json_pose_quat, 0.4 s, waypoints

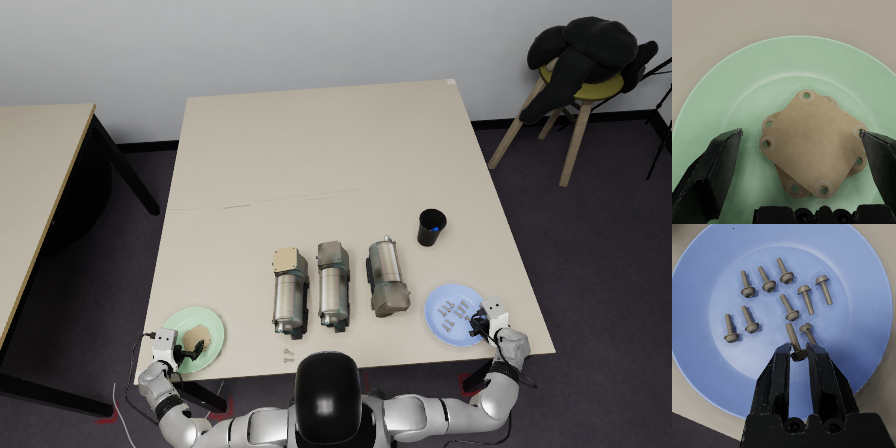R 245 -397 57, 60 23 -77, 33 -94 -2, 10. L 263 403 41, 75 -21 -62, -26 -97 2, 81. Camera -86 -8 1174, 52 -2 -85, -7 -100 -2
{"right": {"position": [0.245, -0.397, 0.057], "rotation": [0.065, -0.927, -0.156, -0.334], "gripper": 0.010}, "left": {"position": [0.263, 0.403, 0.041], "rotation": [0.063, 0.893, -0.114, 0.430], "gripper": 0.081}}

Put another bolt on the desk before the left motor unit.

{"right": {"position": [0.228, -0.247, 0.066], "rotation": [0.088, -0.908, -0.219, -0.347], "gripper": 0.000}, "left": {"rotation": [0.064, 0.893, -0.114, 0.431], "gripper": 0.082}}
